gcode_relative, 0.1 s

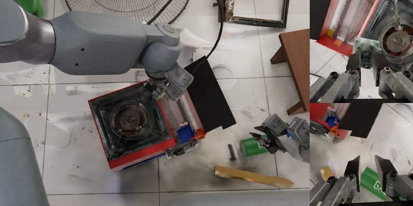R 311 -239 214, 38 36 -85, 72 -69 3, 22. L 430 43 258, 3 -3 -100, -73 68 -4, 14. Camera 105 62 1183, 30 -1 -96, -2 -100 0

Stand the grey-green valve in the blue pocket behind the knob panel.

T1 G91 G1 X-0.6 Y-1.1 Z0.7 A0.3 B0.3 C-0.4 S22.4
T2 G91 G1 X-3.9 Y-5.0 Z0.9 A0.0 B-0.1 C-0.5 S0.0
